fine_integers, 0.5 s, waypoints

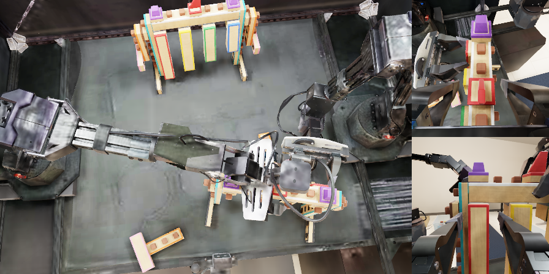R -168 -224 201, -93 26 26, 27 96 0, 52. L -181 -137 246, -18 -67 -72, -97 26 0, 63. Camera -273 25 910, 32 -2 -95, -11 -99 -1
-16831,-22424,20066,-1723,-12984,-2313,5218,-18063,-13704,24550,14953,-19522,6097,6295

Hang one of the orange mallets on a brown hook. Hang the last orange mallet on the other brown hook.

-15483,-22981,19746,-1639,-13015,-2198,5268,-18030,-13496,24855,14908,-19448,6131,6360
